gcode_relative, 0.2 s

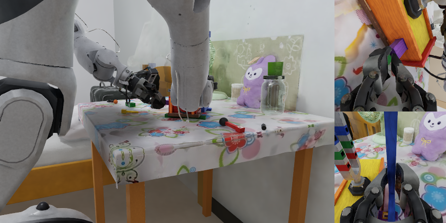R 491 -24 117, 66 75 2, 75 -67 1, 12. L 354 40 48, 75 -39 -53, 12 -71 70, 0. Camera -22 -813 207, 41 89 -20, 91 -42 0

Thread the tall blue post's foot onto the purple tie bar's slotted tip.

T1 G91 G1 X-5.4 Y5.1 Z-0.6 A0.0 B0.0 C0.0 S0.0
T2 G91 G1 X0.3 Y0.1 Z0.2
